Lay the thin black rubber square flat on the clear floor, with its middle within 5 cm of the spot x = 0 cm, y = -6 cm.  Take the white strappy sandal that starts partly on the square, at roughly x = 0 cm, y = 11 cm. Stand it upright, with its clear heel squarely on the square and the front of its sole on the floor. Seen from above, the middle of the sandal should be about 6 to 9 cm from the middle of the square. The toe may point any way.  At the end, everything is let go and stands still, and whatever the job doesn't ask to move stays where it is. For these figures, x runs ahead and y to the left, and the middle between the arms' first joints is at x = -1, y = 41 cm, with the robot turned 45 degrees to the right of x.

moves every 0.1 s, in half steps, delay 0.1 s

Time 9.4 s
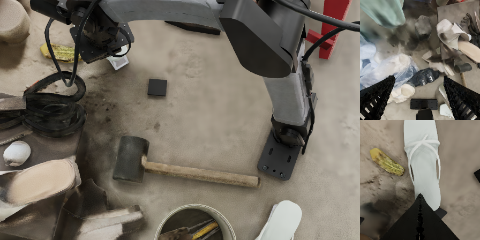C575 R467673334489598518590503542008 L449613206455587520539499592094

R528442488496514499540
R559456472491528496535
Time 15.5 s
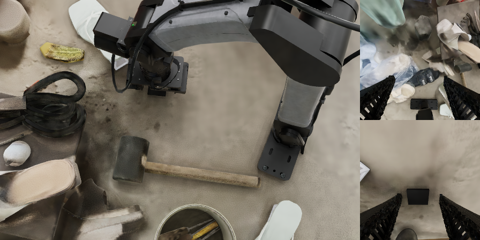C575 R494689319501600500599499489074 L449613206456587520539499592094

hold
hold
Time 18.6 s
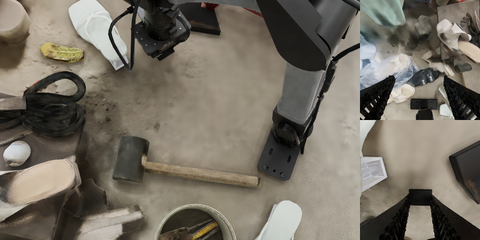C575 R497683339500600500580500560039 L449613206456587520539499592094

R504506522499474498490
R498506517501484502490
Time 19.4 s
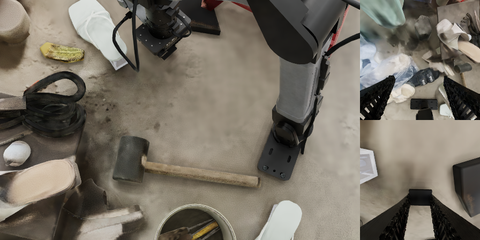C575 R497686341501600499572500570039 L449613206456587520539499592094

R502512508
R505510505
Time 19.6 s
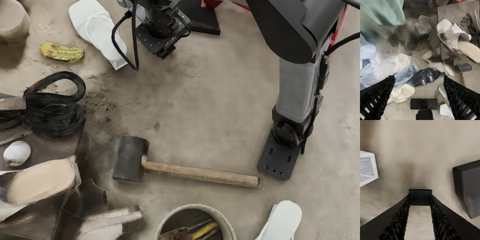C575 R496686341501600500572500570039 L449613206456587520539499592094

R505510505
R507510504
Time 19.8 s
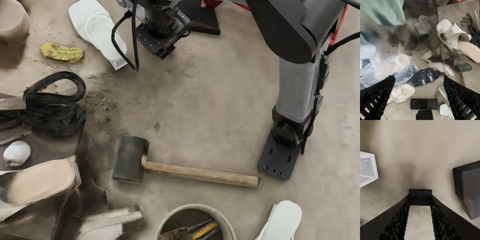C575 R496686341501600500572500570039 L449613206456587520539499592094

R507508504
R507508502
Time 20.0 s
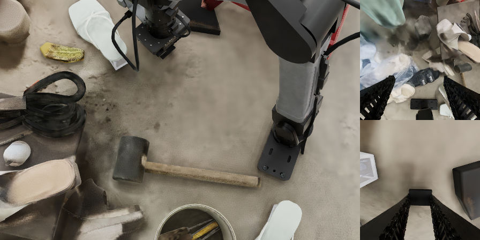C575 R497687341501600500572500570039 L449613206456587520539499592094

R502504501
hold
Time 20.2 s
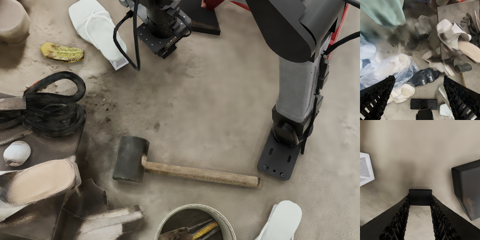C575 R497687342501600499572500569039 L449613206456587520539499592094

hold
hold
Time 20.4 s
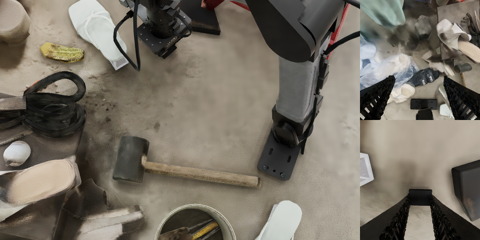C575 R497688342501600500572500569039 L449613206456587520539499592094

R499500498500500500540
R499500498500502500540
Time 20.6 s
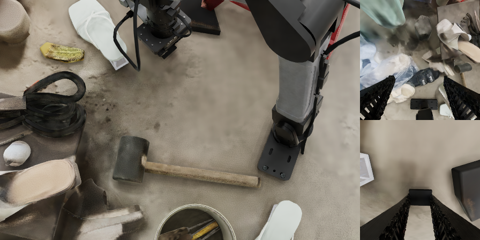C575 R497688342501600500572500569042 L449613206456587520539499592094

R500500500500502500533
hold
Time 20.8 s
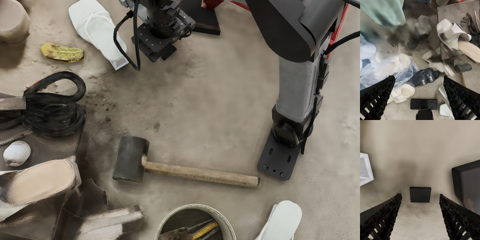C575 R497688342501600499572500569076 L449613206456587520539499592094

hold
hold
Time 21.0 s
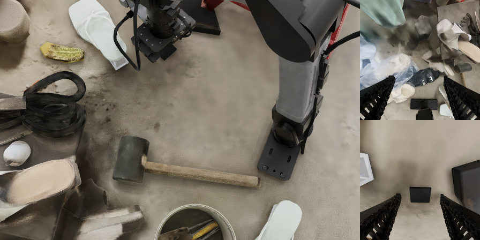C575 R497688342501600499572500569078 L449613206456587520539499592094

hold
R500468500
R500436500
R496398499505506505500
R489368499511512511500
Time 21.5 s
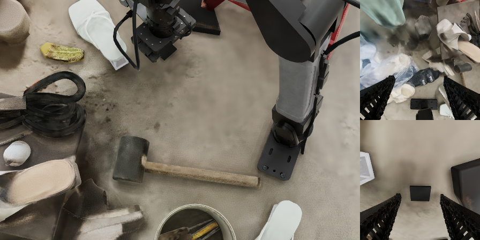C575 R497686342501600499572500569078 L449613206456587520539499592094

R469376492516516512500
R448396483516516512500
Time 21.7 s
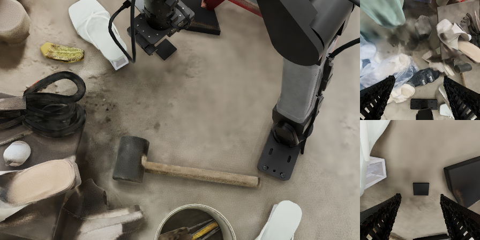C575 R495678343498600502574501567078 L449613206456587520539499592094

R447430481512514507500
R443456480512516505500
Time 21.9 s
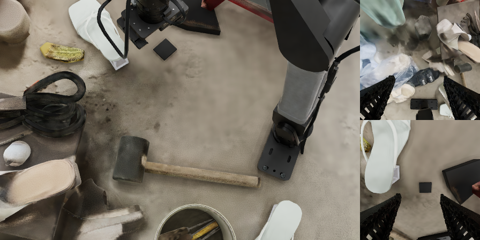C575 R488670341492599506576502565078 L449613206456587520539499592094

R443474486511520503500
R442484491513518501500
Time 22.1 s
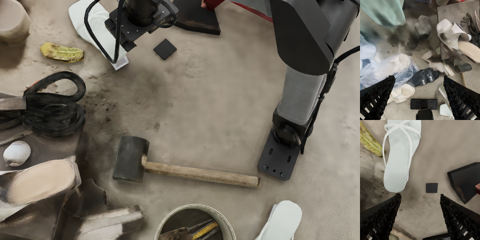C575 R484668340490599508578502563078 L449613206456587520539499592094

R457488495511516501500
R463488500511514501500
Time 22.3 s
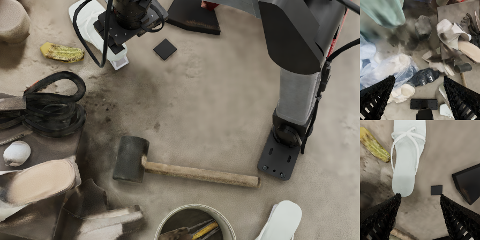C575 R480669338491599509579502561078 L449613206456587520539499592094

R464486505511512503500
R460488507511510503500
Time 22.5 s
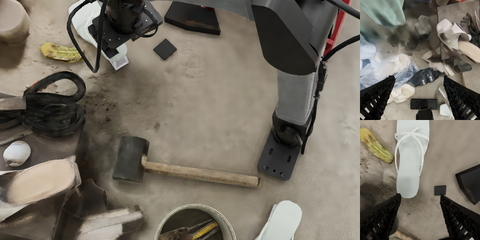C575 R478669338491599511581501559078 L449613206456587520539499592094

R464488504509508504500
R466488503510506506500
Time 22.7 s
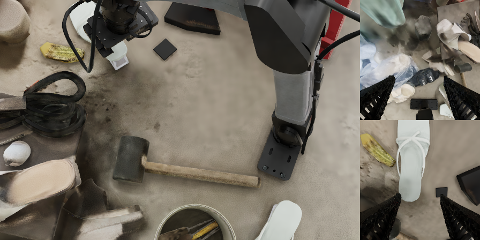C575 R476669337492599511582500558078 L449613206456587520539499592094

R468486504510506506500
R471486506510506506500
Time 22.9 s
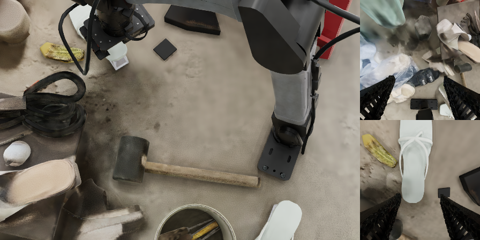C575 R475670337492599512582500557078 L449613206456587520539499592094

R467484507510506506500
R465484507510506506500
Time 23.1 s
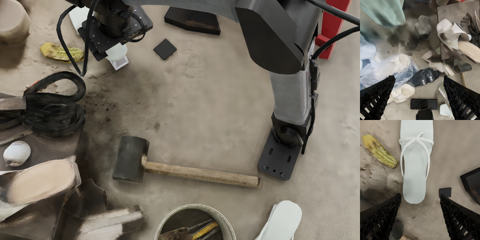C575 R474670336492599512583500556078 L449613206456587520539499592094

R469484508510504506500
R477484508510504506500
